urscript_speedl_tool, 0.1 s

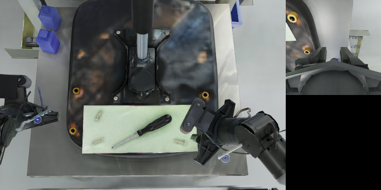R 141 802 159, -31 93 19, -50 1 -86, 23. L -267 784 210, 3 91 42, -100 1 5, 24. Camera 919, 0 95 30, 100 0 0

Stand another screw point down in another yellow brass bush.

speedl(in_tool([-0.020, 0.027, 0.023, -0.10, 0.03, -0.30]), a=5) # right
rq_move(185) # right
speedl(in_tool([0.009, 0.080, 0.001, -0.12, -0.06, -0.26]), a=5) # left
rq_move(182) # left
